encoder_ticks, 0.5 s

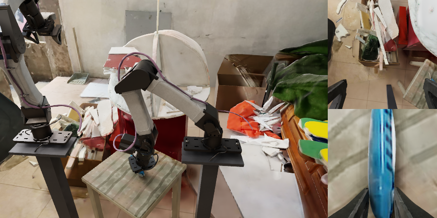R joints 85 146 40 31 18 52, 77 -27 399, 32 22 -92, 51 -86 -3, 28. L joints 14 75 92 -78 5 11, 281 363 900, 48 3 -87, 2 -100 -2, 90. Camera -647 -187 1158, 85 6 -52, 7 -100 0
3015,3711,2503,2402,2247,2643,28,2204,2902,3090,1161,2106,2177,90

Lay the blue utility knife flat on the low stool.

3016,3711,2498,2396,2274,2656,0,2204,2902,3090,1161,2106,2177,90
